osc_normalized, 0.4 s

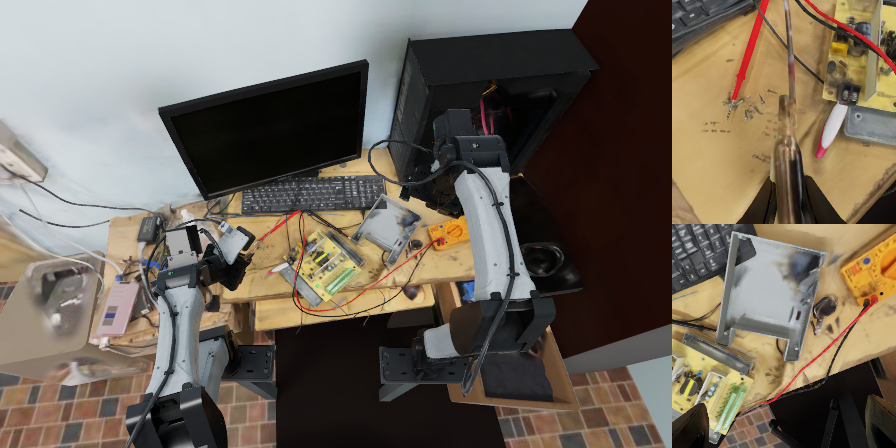R 288 -202 263, 31 8 -95, -29 -94 -17, 77. L 217 202 111, 57 -37 -74, -56 -83 -1, 14. Camera -145 -8 893, 51 -1 -86, 1 -100 2

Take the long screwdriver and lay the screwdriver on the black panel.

[0.044, 0.176, -0.117, 0.139, 0.106, -0.235, -0.28, 0.068, -0.211, 0.094, 0.113, -0.047, -0.146, 1.00]
